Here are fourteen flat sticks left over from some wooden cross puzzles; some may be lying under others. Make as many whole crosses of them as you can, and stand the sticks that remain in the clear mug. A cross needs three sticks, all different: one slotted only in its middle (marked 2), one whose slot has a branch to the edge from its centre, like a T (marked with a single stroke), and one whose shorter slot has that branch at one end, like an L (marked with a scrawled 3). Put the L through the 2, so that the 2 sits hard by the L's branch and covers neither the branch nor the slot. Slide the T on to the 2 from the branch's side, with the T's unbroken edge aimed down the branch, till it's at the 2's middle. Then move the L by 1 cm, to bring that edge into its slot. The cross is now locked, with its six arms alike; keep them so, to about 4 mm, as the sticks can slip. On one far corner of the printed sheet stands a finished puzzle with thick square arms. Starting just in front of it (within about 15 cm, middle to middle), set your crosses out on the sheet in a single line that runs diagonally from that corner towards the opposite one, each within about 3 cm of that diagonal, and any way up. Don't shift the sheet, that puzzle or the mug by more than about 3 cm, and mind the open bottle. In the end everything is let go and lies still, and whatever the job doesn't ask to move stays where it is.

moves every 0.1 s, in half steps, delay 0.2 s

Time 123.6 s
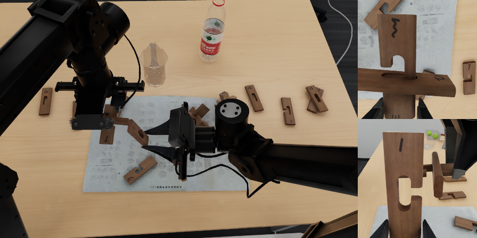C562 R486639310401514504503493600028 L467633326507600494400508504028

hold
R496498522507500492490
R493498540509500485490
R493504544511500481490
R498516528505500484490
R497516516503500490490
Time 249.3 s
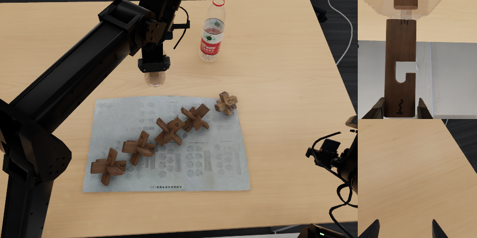C562 R594642308523569568595500468046 L487624384493564577400500491028

L500520500
L502542500
L504552500
L504542502
L504530502
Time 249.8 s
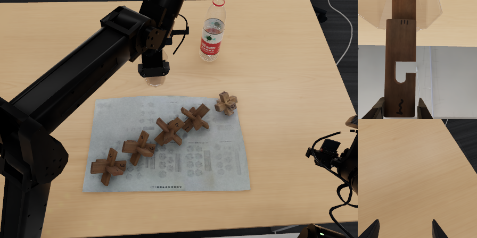C562 R594642308523569568595500468046 L486629383493564576400500491028

L502524502
L502526502
L502524500
L502518500
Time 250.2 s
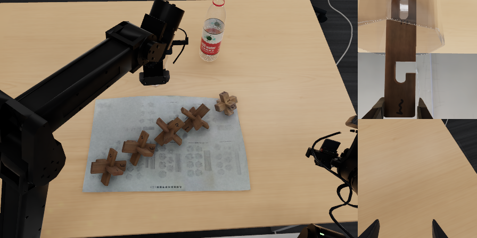C562 R594642308523569568595500468046 L487637383493564576400500491028

L500512502
L500510502
L500514500
L500516500
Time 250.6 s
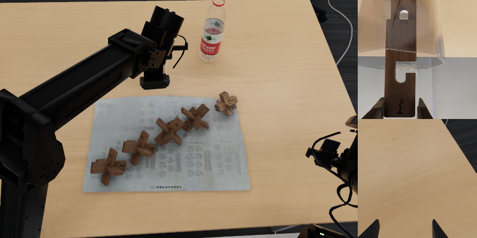C562 R594642308523569568595500468046 L487640382493564577400500491028

L500512502
L502506502
hold
hold
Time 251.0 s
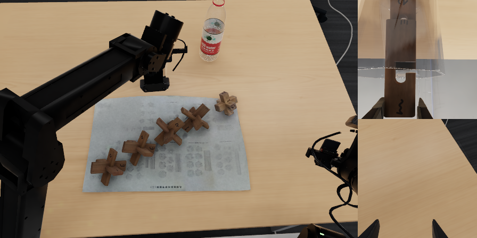C562 R594642308523569568595500468046 L487642382493564577400500491028

hold
L500508500
L500514500
L500516500
L500516500
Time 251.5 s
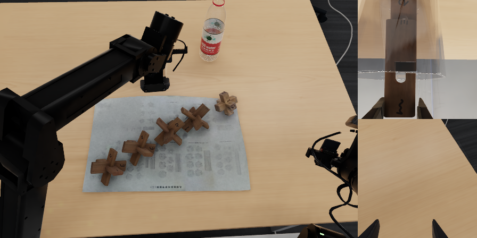C562 R594642308523569568595500468046 L487643382493564577400500491028

L500514500
L500514500
L502514500
L502516500
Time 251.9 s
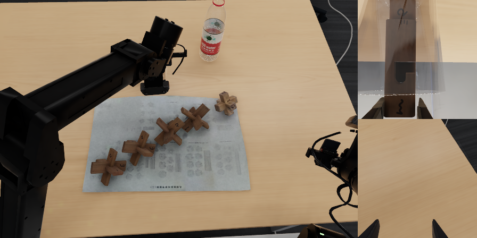C562 R594642308523569568595500468046 L486646382494564577400500491028

L502518500
L500518500
L500514500
L500508500
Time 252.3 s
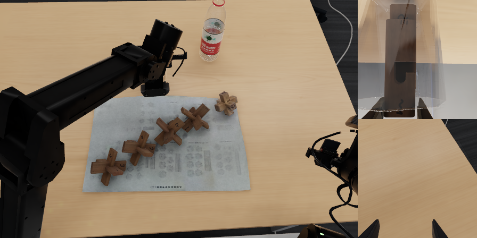C562 R594642308523569568595500468046 L487647382494563577400501491028

L502506502
L500506500
L500506500
L500506500
L500504500
hold
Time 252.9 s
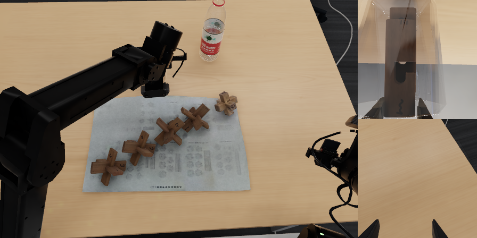C562 R594642308523569568595500468046 L487648382494563577400501491028

hold
hold
L500500500500498500519
L500500500500498500519
L500494498500500500516
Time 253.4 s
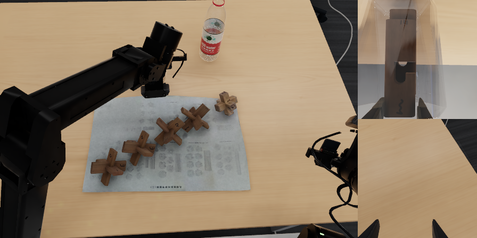C562 R594642308523569568595500468046 L487649382493563577400500491029

L502488496
L501470492
L499452486500498498500
L477432480501488488500
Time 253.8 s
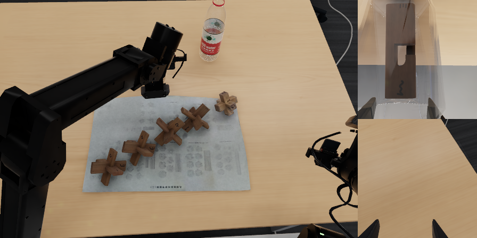C562 R594642308523569568595500468046 L486649381493564577400500491045

L456424477502480478500
L420428474503466464500
L394440473501454452500
L380454466502446444500
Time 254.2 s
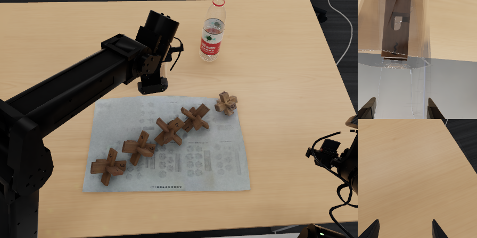C562 R594642308523569568595500468046 L482637378492564577402508483045

L379458457502442438500
L381464448505440434500
L382466440507438430500
L387474428509434430500
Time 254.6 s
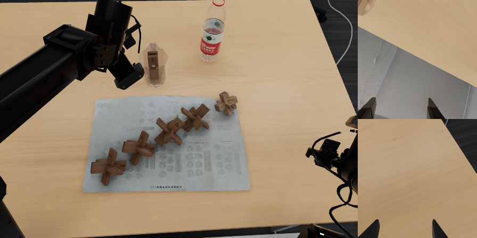C562 R594642308523569568595500468046 L455627370486566574426543448045

L391478422511432429500
L400488413513430427500
L402492407513428427500
L413502400515426425500
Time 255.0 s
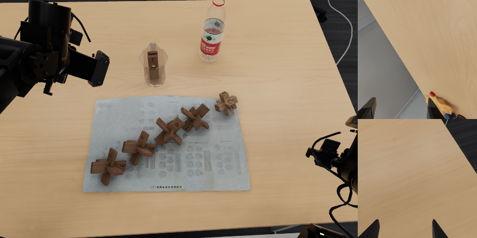C562 R594642308523569568595500468046 L435623357482567572470566431045

L419508396517424423500
L431518391520424421500
L440524390522422421500
L452534390524422421500
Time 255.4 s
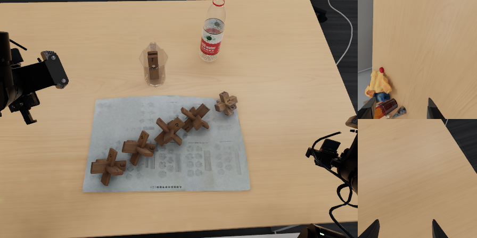C562 R594642308523569568595500468046 L418623337478568570534572440045

L459540395524420421500
L471548400526420422500
L479554404527420424500
L490554419525428432500
